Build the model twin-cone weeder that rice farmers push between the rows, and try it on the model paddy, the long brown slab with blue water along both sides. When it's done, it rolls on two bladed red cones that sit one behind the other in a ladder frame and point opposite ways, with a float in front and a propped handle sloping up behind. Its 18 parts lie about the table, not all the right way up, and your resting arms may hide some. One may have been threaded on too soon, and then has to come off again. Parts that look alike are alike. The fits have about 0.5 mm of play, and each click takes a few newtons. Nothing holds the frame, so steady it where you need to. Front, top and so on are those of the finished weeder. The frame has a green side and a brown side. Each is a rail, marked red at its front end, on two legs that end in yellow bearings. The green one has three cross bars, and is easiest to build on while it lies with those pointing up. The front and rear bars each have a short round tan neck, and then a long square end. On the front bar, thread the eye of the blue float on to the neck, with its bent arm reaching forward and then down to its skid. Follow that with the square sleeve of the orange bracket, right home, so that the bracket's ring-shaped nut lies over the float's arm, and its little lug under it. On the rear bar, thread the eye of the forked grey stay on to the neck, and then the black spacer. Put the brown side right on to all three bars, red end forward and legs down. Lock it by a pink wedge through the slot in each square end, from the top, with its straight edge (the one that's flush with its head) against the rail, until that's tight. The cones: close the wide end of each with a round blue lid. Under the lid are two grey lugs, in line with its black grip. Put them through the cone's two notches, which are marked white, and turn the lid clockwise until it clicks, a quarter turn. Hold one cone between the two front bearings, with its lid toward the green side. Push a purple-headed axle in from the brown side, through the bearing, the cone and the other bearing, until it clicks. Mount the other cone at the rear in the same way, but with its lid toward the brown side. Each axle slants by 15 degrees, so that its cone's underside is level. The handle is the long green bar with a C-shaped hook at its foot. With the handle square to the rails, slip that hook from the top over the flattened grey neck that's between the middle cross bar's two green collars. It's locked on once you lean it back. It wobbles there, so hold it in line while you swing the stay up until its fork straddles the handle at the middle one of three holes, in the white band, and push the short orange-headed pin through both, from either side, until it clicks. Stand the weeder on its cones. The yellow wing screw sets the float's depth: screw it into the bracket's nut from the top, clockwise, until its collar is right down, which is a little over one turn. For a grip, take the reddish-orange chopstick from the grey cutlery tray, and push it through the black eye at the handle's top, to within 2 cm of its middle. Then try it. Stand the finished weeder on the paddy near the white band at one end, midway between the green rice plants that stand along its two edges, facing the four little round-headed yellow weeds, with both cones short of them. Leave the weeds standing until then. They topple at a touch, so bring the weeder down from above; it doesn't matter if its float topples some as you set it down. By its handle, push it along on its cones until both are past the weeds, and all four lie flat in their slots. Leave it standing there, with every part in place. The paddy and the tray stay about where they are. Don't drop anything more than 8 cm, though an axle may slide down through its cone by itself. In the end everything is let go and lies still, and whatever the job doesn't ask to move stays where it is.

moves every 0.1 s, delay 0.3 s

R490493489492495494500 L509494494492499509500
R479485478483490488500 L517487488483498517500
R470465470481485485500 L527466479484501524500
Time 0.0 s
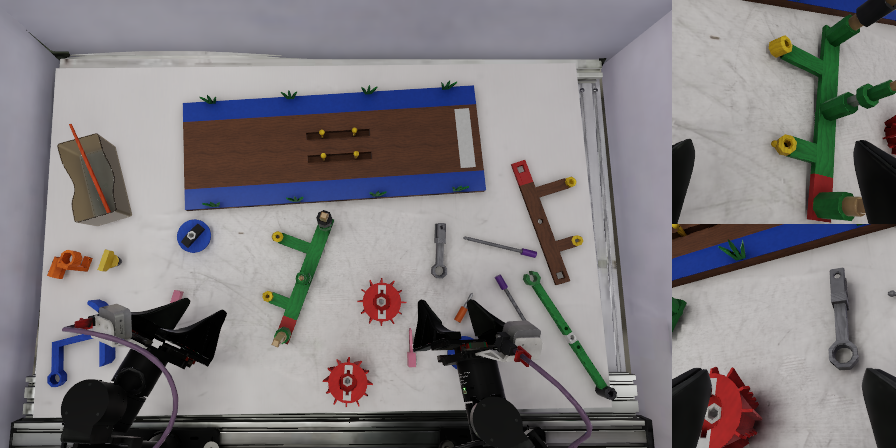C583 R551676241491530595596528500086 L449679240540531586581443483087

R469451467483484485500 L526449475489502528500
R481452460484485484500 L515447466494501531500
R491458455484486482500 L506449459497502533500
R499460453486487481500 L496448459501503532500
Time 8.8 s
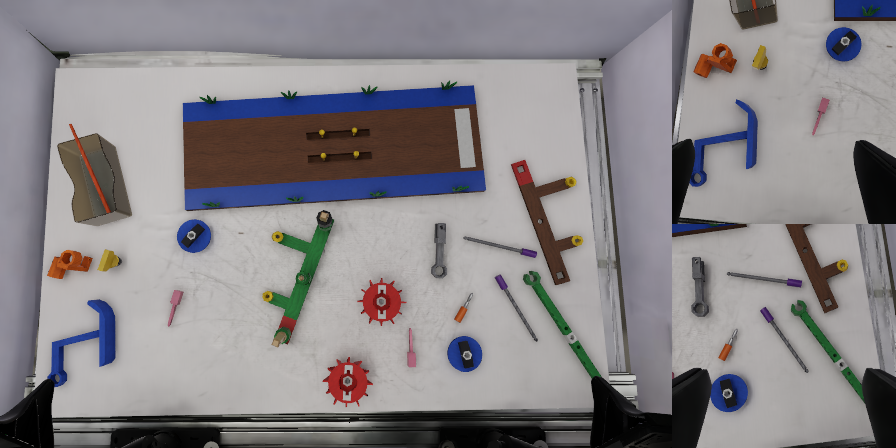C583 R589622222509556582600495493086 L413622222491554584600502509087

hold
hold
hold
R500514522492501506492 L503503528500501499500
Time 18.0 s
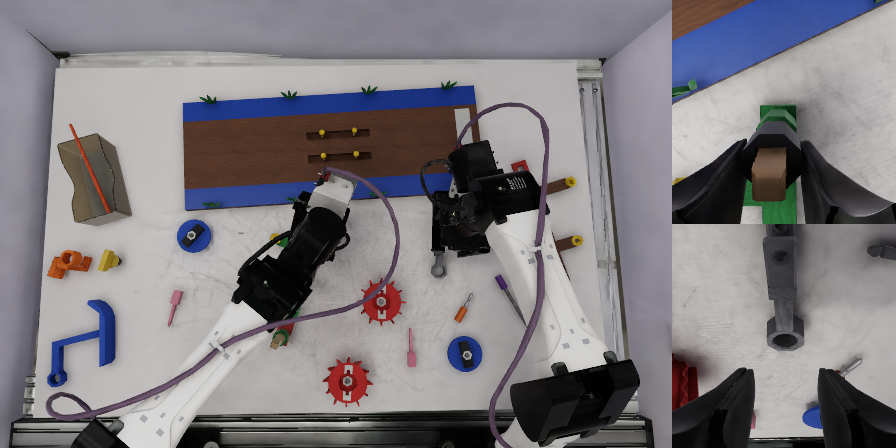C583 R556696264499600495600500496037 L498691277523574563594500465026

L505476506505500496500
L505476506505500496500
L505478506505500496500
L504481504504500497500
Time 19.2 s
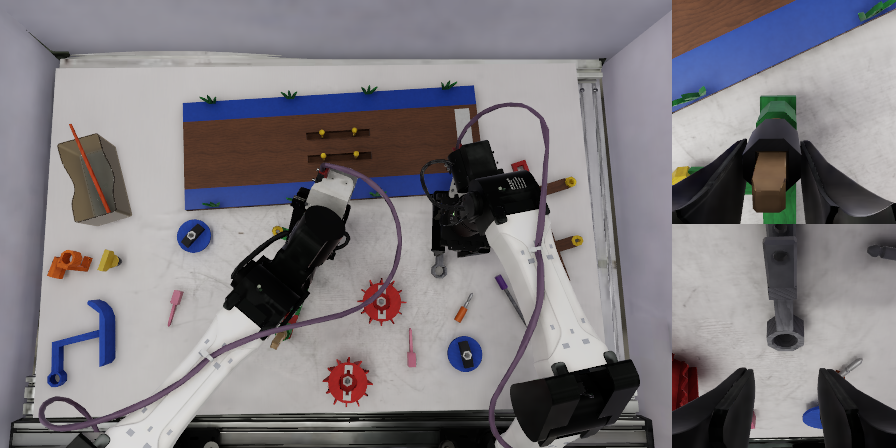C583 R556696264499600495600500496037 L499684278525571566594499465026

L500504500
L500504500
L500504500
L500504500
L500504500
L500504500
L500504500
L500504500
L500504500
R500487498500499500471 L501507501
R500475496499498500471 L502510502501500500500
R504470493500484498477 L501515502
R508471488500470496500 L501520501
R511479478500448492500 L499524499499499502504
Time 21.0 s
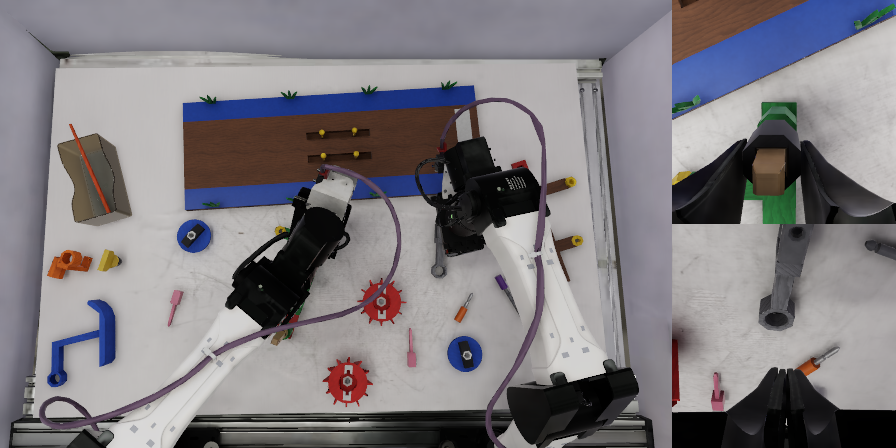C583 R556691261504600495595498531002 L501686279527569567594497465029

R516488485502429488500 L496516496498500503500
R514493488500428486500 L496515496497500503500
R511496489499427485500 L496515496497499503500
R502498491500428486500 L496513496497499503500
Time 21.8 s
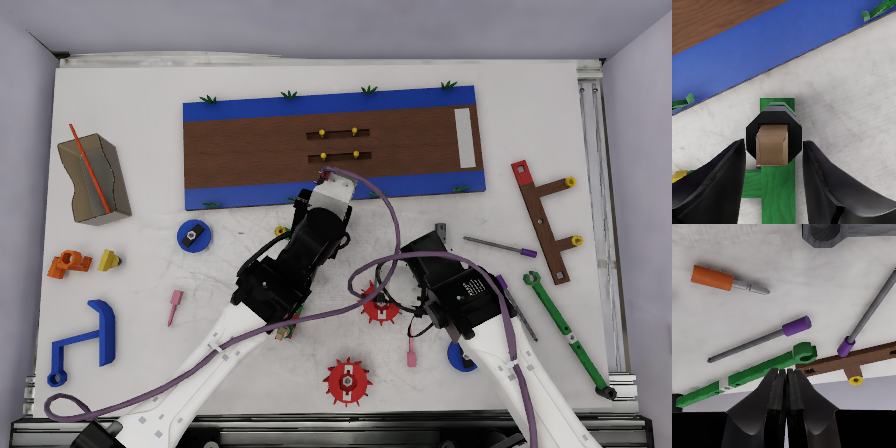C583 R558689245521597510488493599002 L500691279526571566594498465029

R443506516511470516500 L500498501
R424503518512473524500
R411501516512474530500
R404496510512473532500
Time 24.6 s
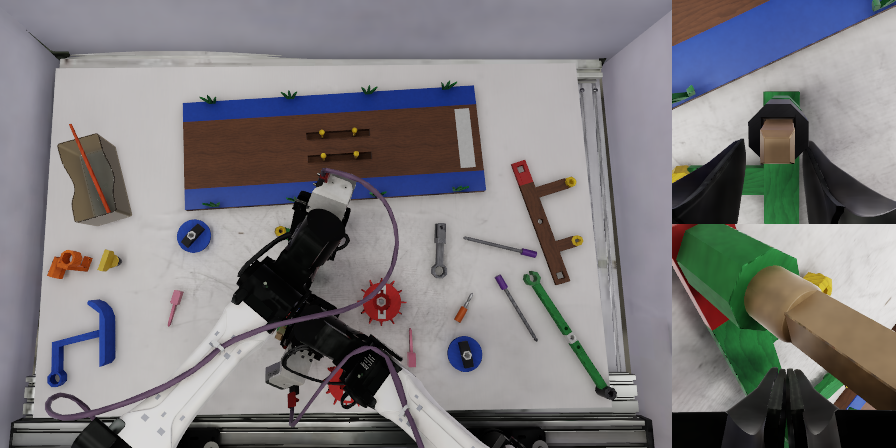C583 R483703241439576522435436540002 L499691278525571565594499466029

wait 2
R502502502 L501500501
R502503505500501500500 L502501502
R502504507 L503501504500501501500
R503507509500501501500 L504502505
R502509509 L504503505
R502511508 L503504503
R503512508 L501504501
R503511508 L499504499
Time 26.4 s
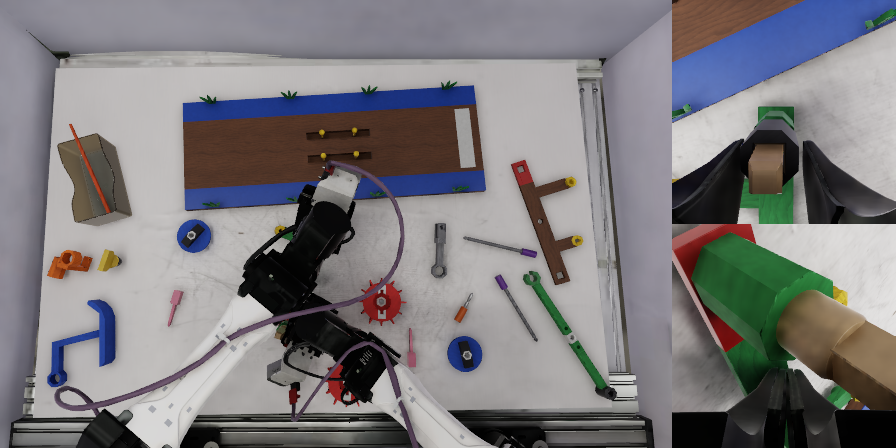C583 R482707242437574522436434538002 L501691281525572565594499466029

R508513503497503497500
R508513503497503497500
R508513503497503497500
R508512503497503497500
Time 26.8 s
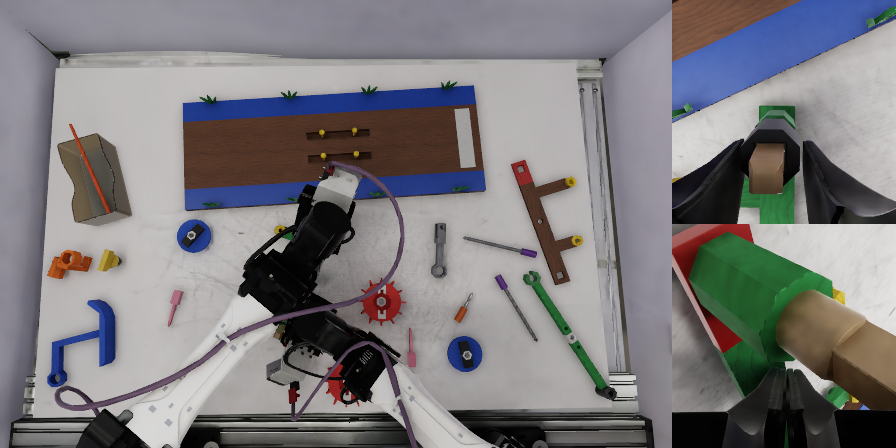C583 R482707242436574522436433538002 L501691281525572565594499465029

R508512502497502497500
R500500500500500500500 L500500500
R500500500
hold
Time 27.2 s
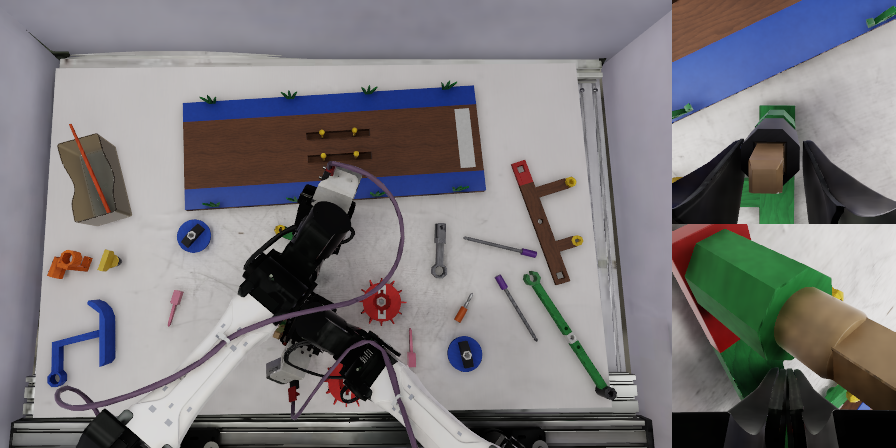C583 R481707243435573522437432538002 L501691281525572565594499465029

hold
R501502500 L499500500500500500495
R500505500 L499500501500500500495
R501505500
R501504500
R501504499
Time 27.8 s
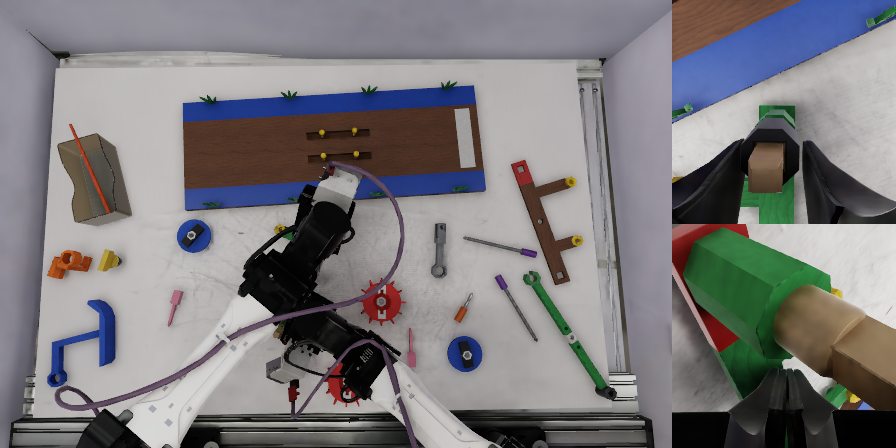C583 R481707243435573522437432538002 L501691281524572565594500465026

R502504499
R502504499
R502504499
R502504499
R502504499
R502504499
R502504499
R502504499 L498497500
R502504499 L498494499499500501500
R502504499 L498494499
R502504499 L498491499
R502504499 L498490499
R502504499 L498490499
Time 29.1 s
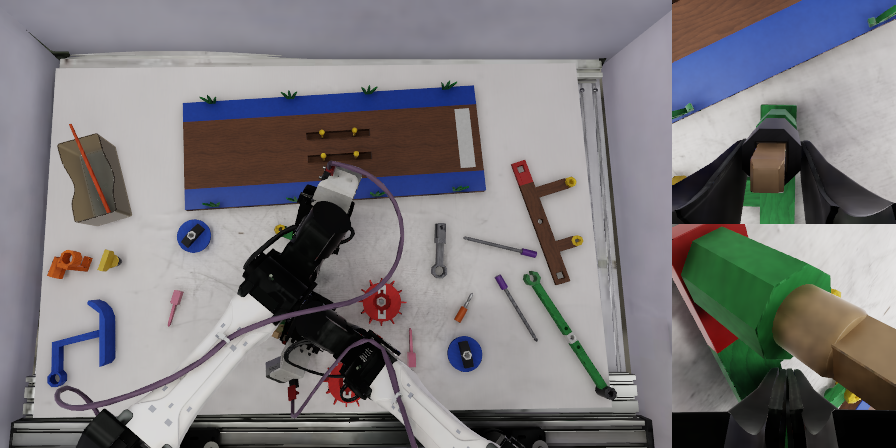C583 R481707243435572523437432538002 L501691281524572565594500465026

R502504499 L498488499
R502504499 L498486499
R502504499 L498486499
R502504499 L499485499
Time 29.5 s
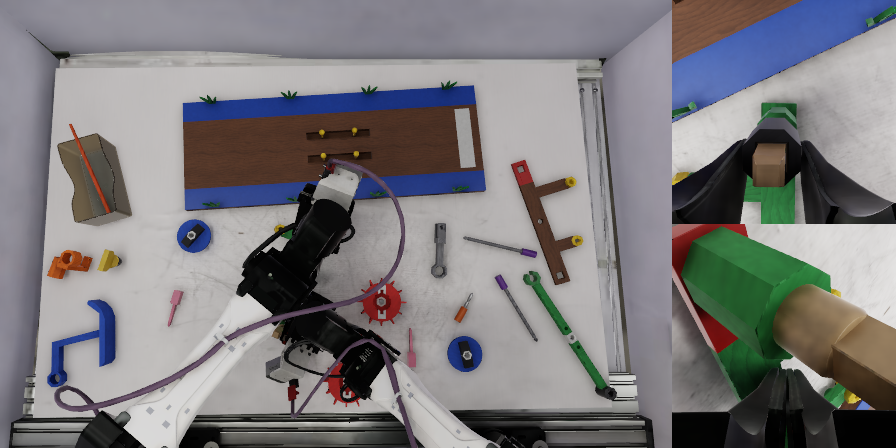C583 R481707243435572523437432537002 L501690281524572565594500465026

R502504499 L499484500501499499500
R502504499 L500482500
R502504499 L500485500
R502504499 L500486500
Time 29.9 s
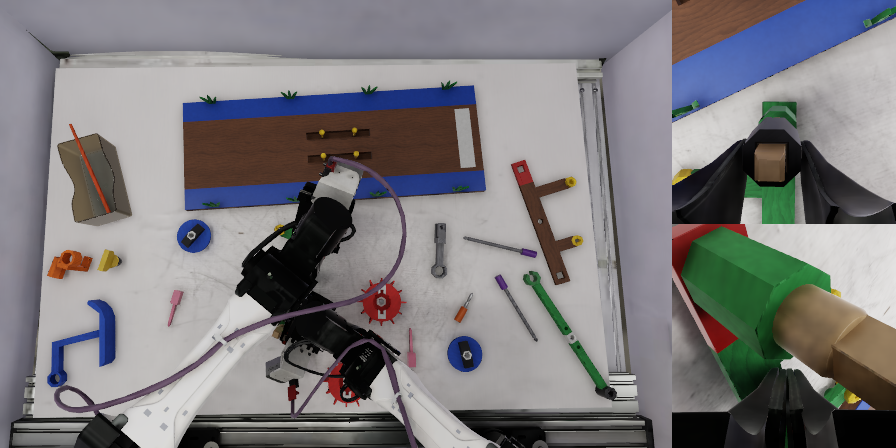C583 R481707243435572523437432537002 L501688281524573564594500465026

R502504499 L500488500
R502504498 L500488500
R502504499 L500488500
R502504499 L500489500
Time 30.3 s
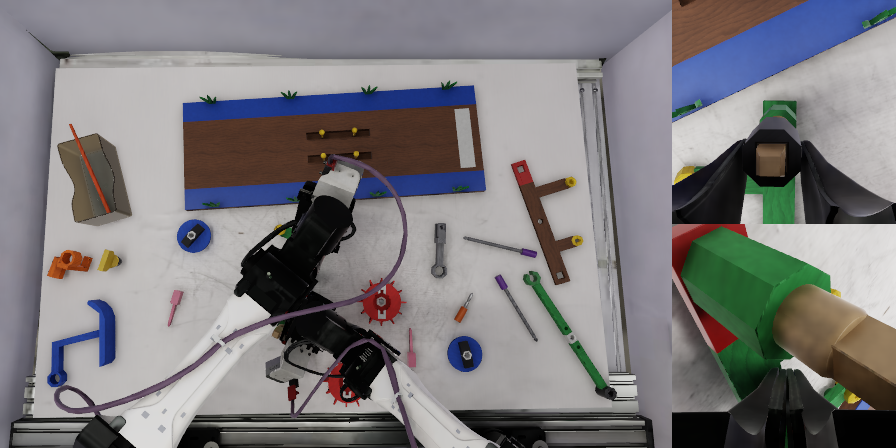C583 R481707243435572523437432537002 L501687281524573564594500465026

R502504499 L500489500
R502504499 L500490500
R502504499 L500490500
R502504499 L500491500
R502504499 L500492500
R502504499 L500492500
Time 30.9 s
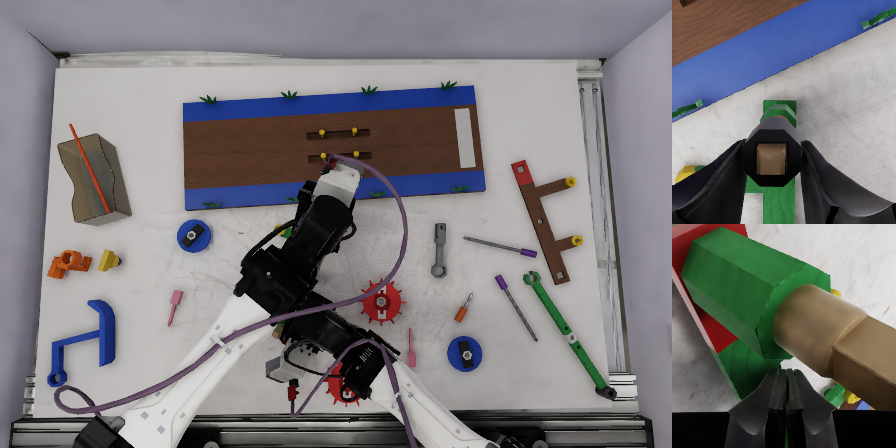C583 R481707243435572523437432537002 L501686281524573564594500465026

R502504499 L500493500
R502504499 L500495500
R502504499
R502504499 L500503501
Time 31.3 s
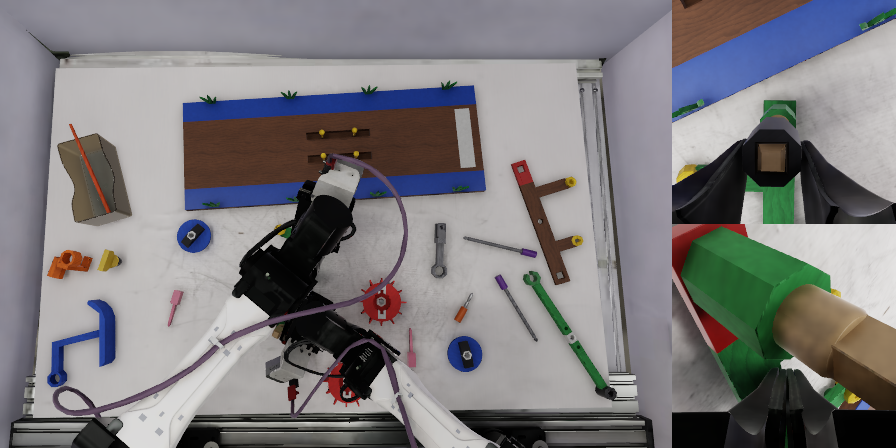C583 R481707243435572523437432537002 L501685281524573564594500465026

R502504499 L500504501
R502504499 L500504501
R502504499 L500503501
R502504499 L500503501
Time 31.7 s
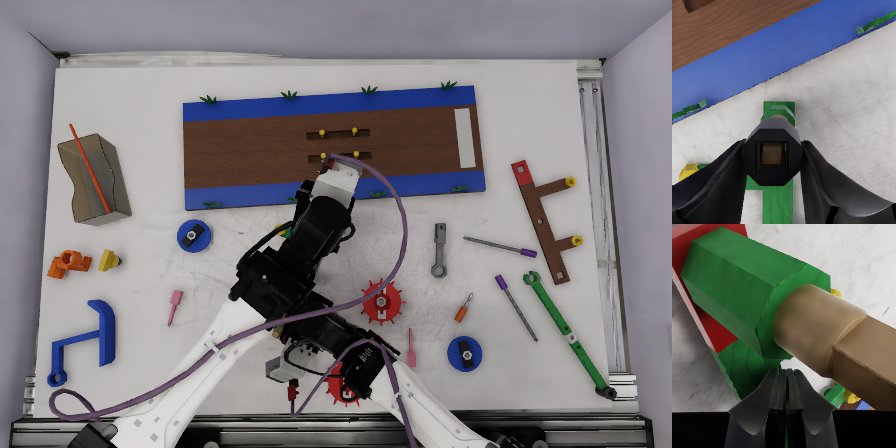C583 R481707243435572523437432537002 L501683281525572565594499465026

R502504499 L500503500
R502504498 L500503500
R502504499 L500503500
R502504499 L500503500
R502504499 L500503500
R502504499 L499499499
R502504498 L498495499499500501500
R502504499 L498491498
R502504499 L498486498
R502504498 L498485498
R503504498 L498484497
R502504498 L498483497
R503504498 L498482497
R503504498 L499477498500501500488
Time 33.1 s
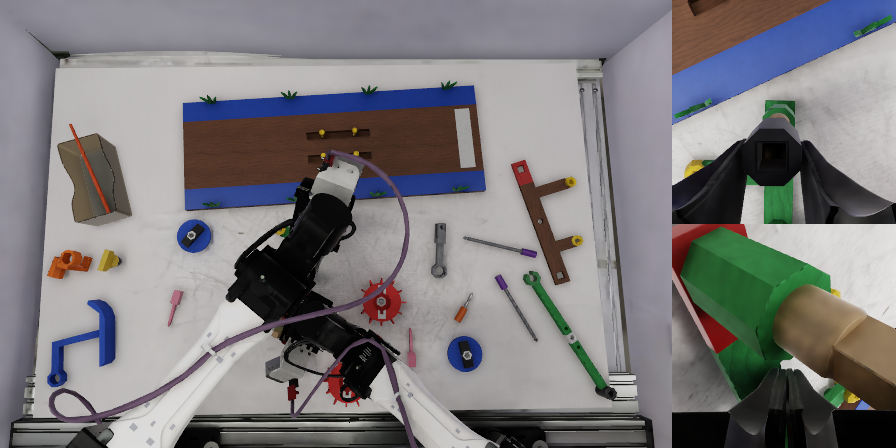C583 R481707243435572523437431537002 L501679281524572565594500466026

R503504498 L500473499501501500488
R503504498 L500480499500501500488
R502504498 L499489498
R503504498 L497499496
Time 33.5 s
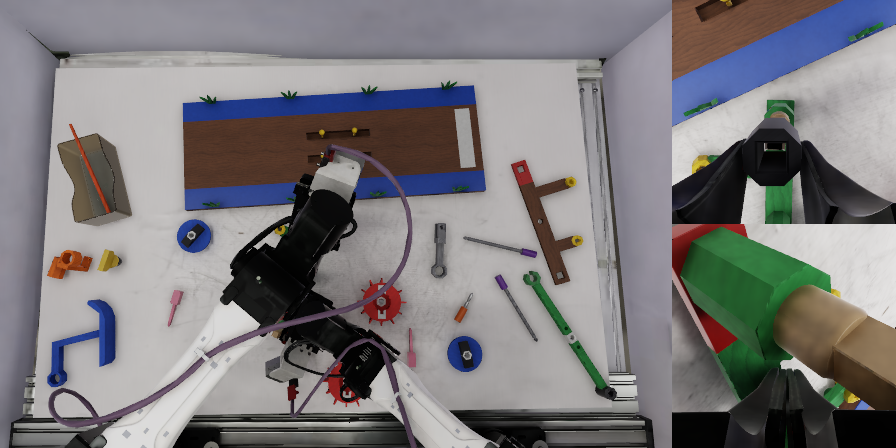C583 R481707243435572523437431537002 L501673282524571566594499466026

R503504498 L497504495498501502490
R502504498 L498503496
R502504498 L499502497
R503504498 L499502497
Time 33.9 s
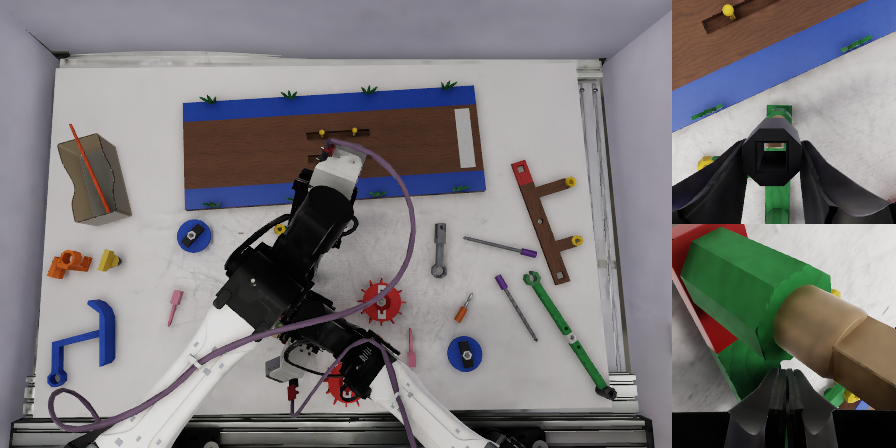C583 R481707243435572523437431537002 L501670282525571566594499466026

R503504498 L499502498
R502504498 L499501498
R502504498
R503504498
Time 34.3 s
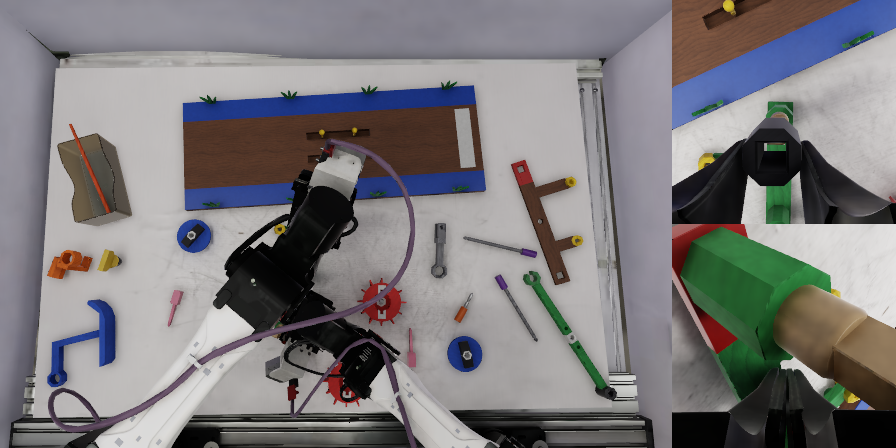C583 R481707243435572523437431537002 L501670281524571566594499466026

R514496493498500498500
R524487489497500497500
R531474485497500496507
R535460484496501496507
R531448491494505499533
R524436500493509502529
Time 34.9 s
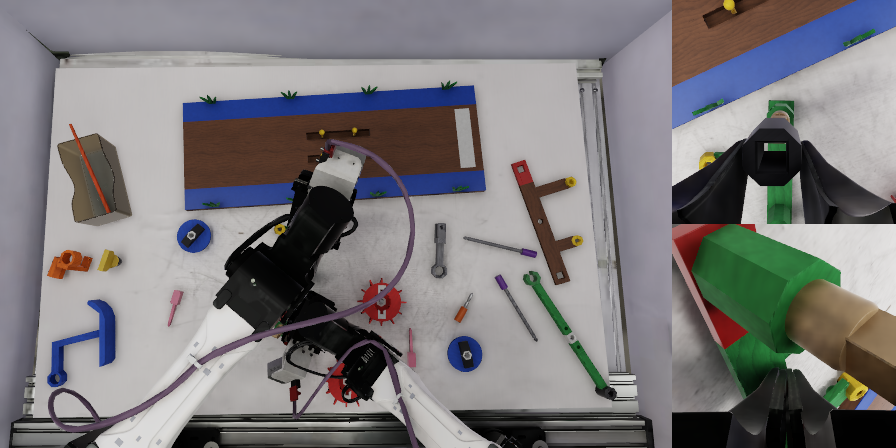C583 R483707242436573523436433538002 L501670281524571566594500466026

R532429516487521506521
R541423529482532509500
R554422531480540511500
R562424524478543511500
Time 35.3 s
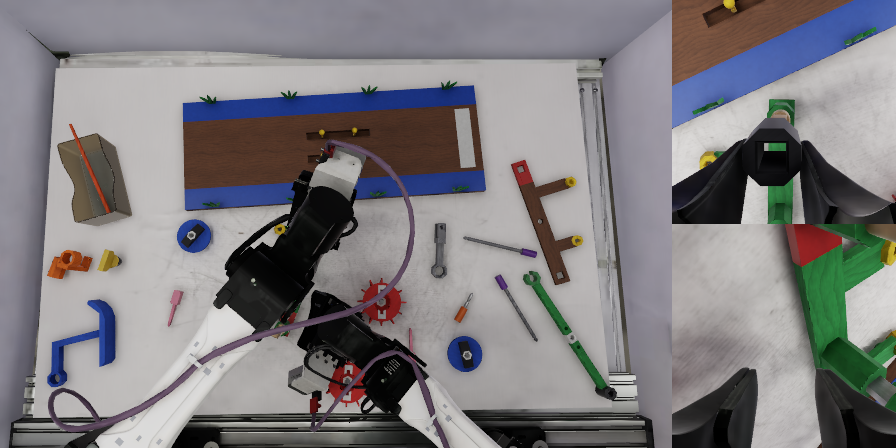C583 R497700240447583518433446551035 L501671281524572565594500465026

R564427508478543512500
R563426498478543512500
R563426488479543513500
R562424481480544514500
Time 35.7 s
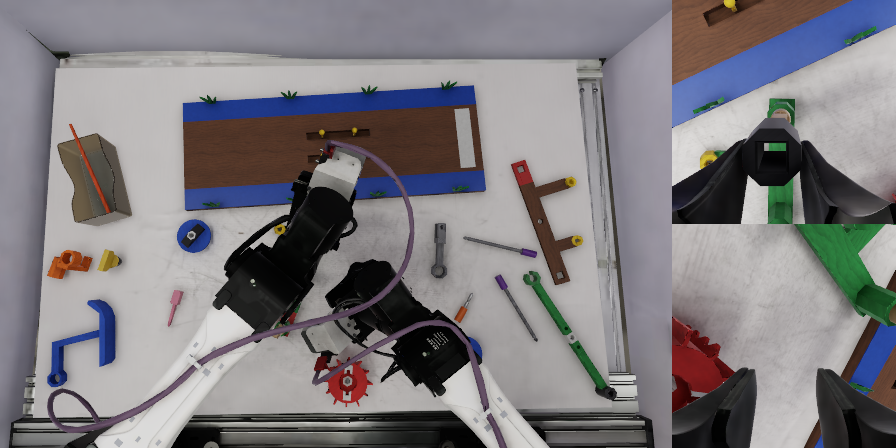C583 R517684253454586522465460584035 L500670281524572565594500465026

R557427474483543514500
R552430469484543514500
R541444473485545512500
R534457480484548509500
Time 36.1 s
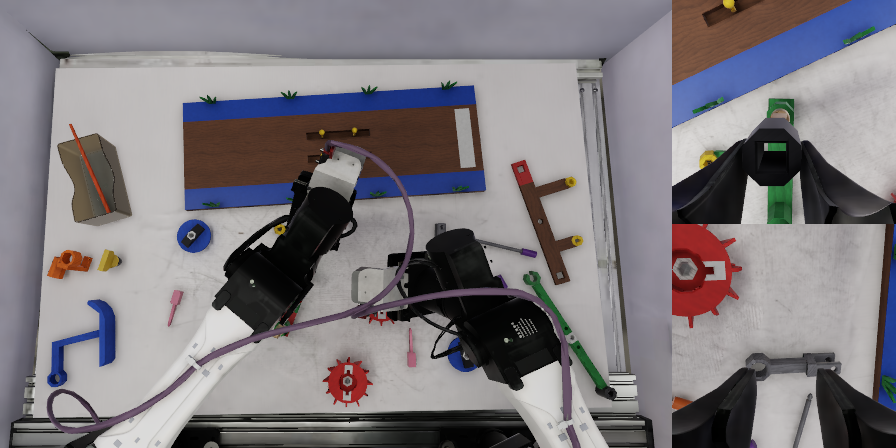C583 R539670253460589522510480598035 L501670281524572565594500465026

R523481497480553505500
R518501513476557501500
R511525527475560496500
R508538532475561492500
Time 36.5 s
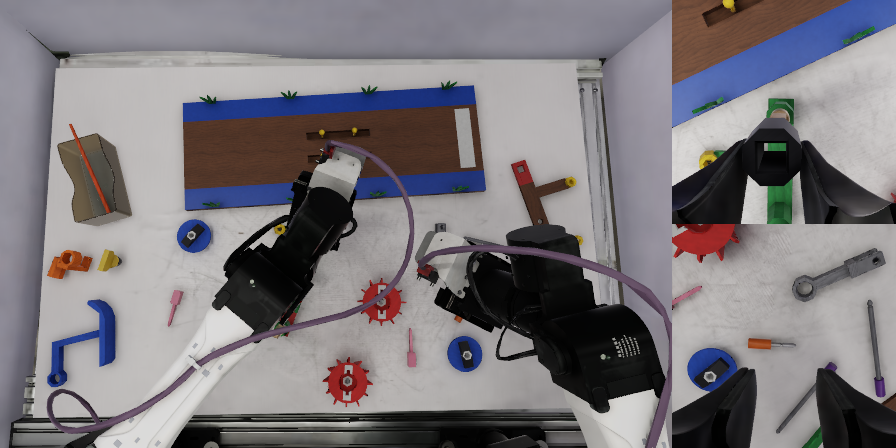C583 R552659248466591522553500585035 L501670281524572565594500465026

R505544533480560487500
R503544537485559484500
R501545536492547485500
R500545534497535488500
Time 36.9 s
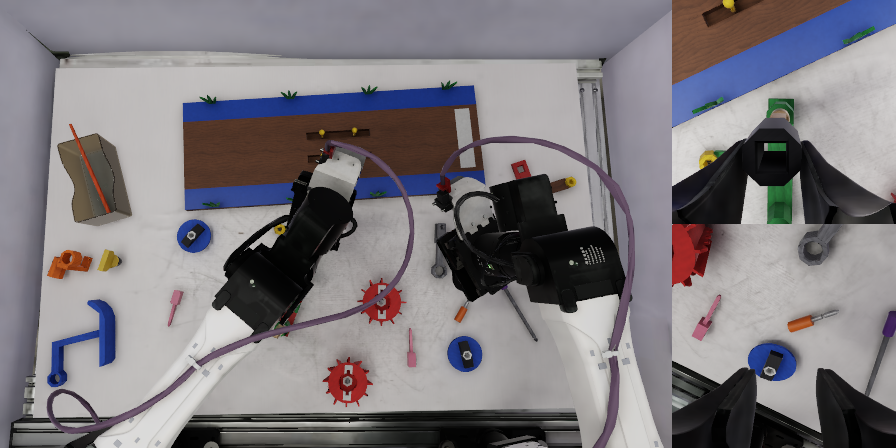C583 R555673254481598505587514548035 L501670281524572565594500465026

R500534523502521493500
R499523518506512496500
R499508514509506499500
R498499513509503499500
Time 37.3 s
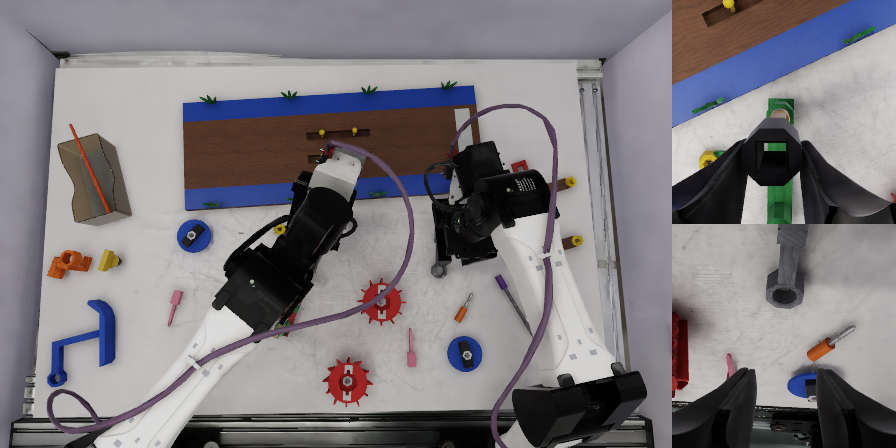C583 R556694260498599488600502503035 L501670281524572565594500465026

R498493514509502500500
R498490514509501500500
R499489513509500500500
R499489513509500500500
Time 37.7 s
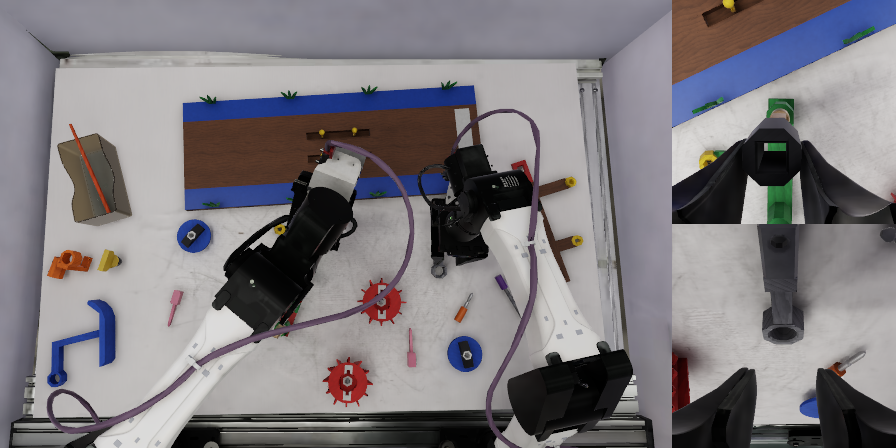C583 R556699260499599488600500498035 L501670281524572565594500465026

R499489511508500500500
R499489509507500501500
R499488506505500501500
R499488504504500501500
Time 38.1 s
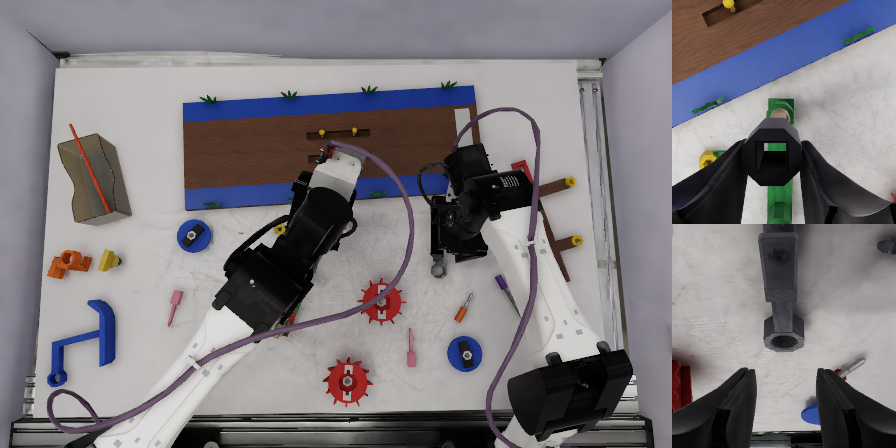C583 R556699262500600491600500497035 L501670281524572565594500465026

R499489503503500501500
R499492502
R500495502
hold
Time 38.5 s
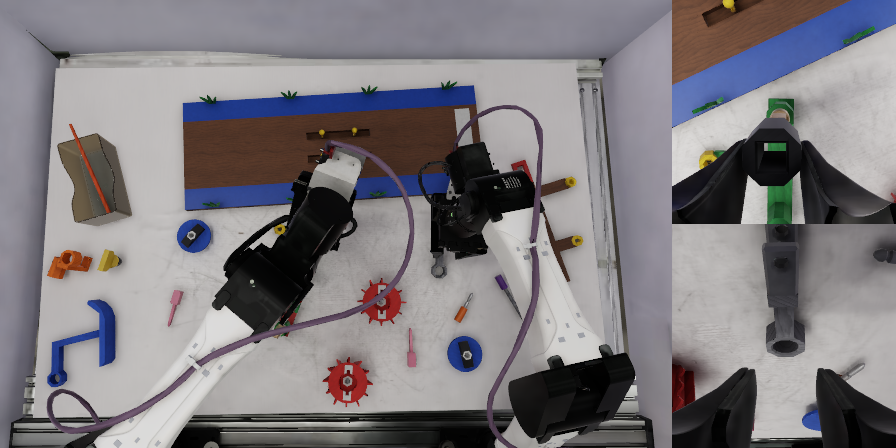C583 R556698263499600494600501497035 L501670281524572565594500465026

hold
R500501498
R499502497
R500502497
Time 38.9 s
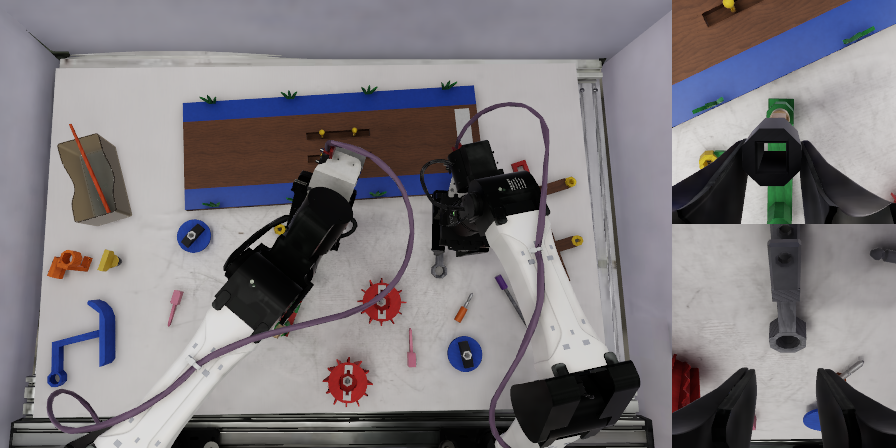C583 R556696264499600496600501497035 L501670281524572565594500465026

R500502498
R500502498
R499502499
R499502499
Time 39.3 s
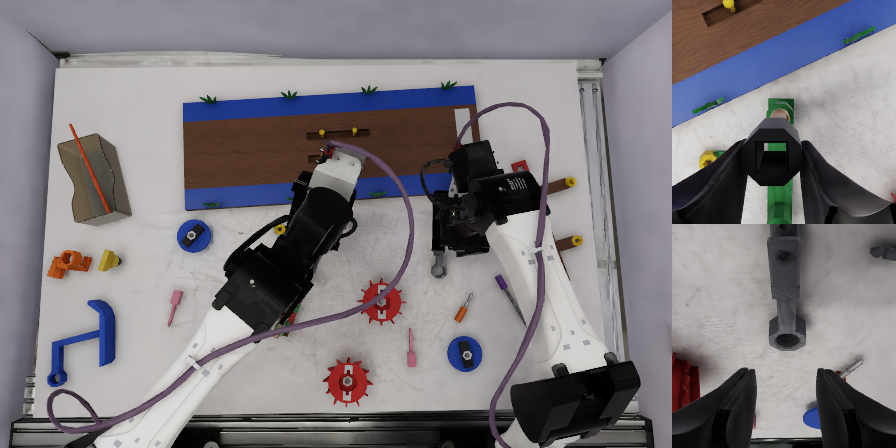C583 R556696264499600496600501497035 L501670281524572565594500465026

R500502499
R500502499
R499502500
R498515502502499500500
R498525504
R498533506504499500500
R499531505503499500500
R499529505503499500500
R499525503
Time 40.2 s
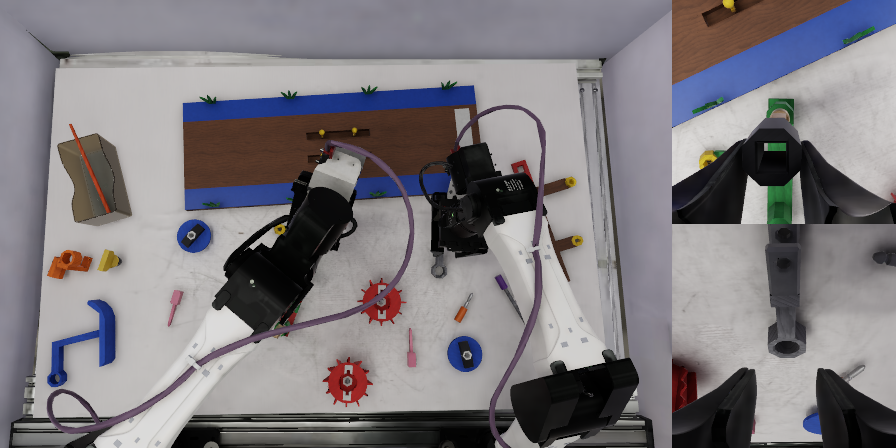C583 R556700263499600495600501497035 L501670281524572565594500465026

R499523501
R499519500
R499517500500500499500
R500516499
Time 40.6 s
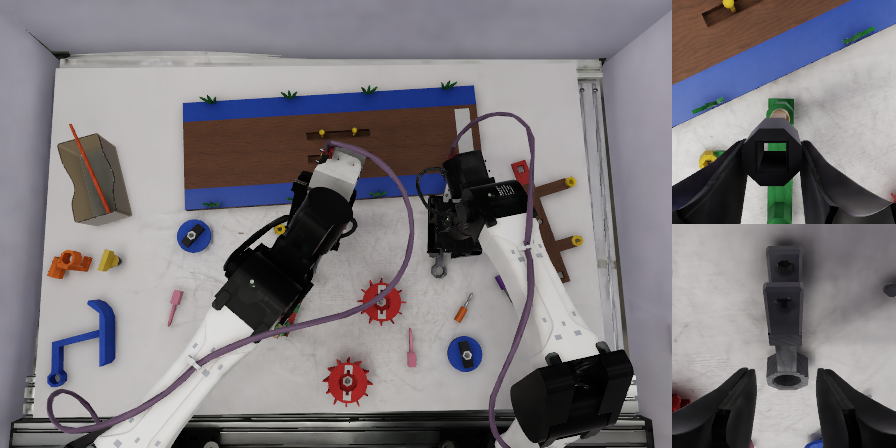C583 R556706264498600497600501497035 L501670281524572565594500465026

R500518496498499499500
R501520494497499498500
R500518495497499498500
R500516496497500498500
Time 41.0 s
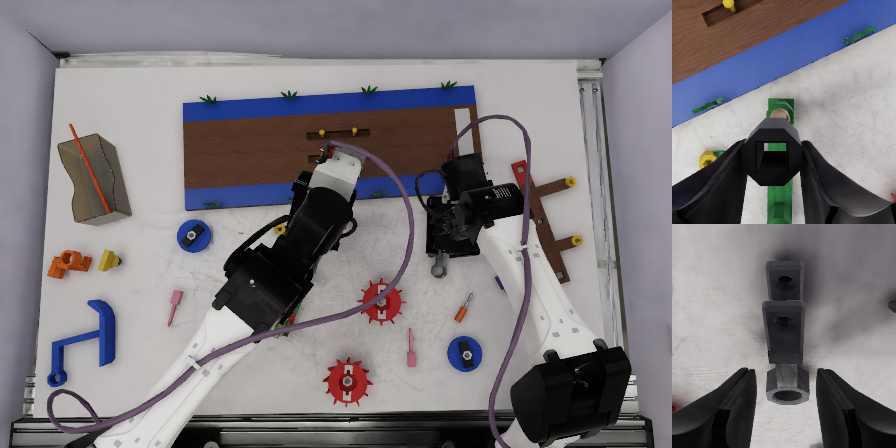C583 R556707264498600498600502497035 L501670281524572565594500465026

R500515496497499498500
R500515496497499498500
R500515496497499498500
R500515496497499498500
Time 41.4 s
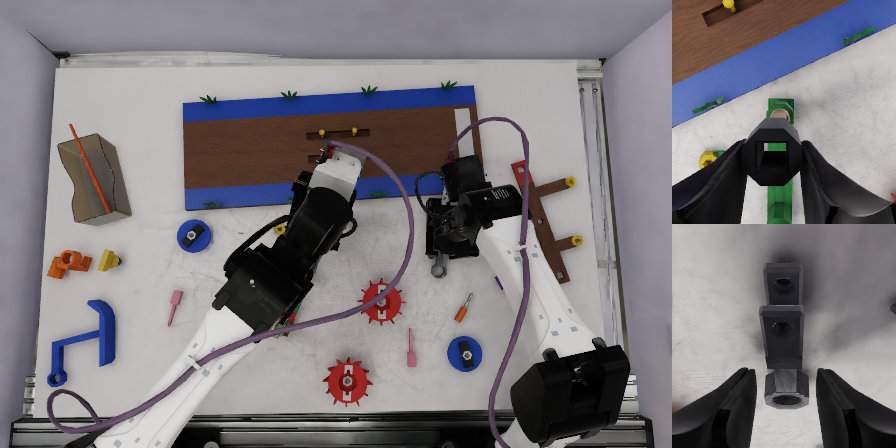C583 R556709264498600498600502497035 L501670281524572565594500465026

R500514496
R501511496
R502505499
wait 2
R501499501501501500464
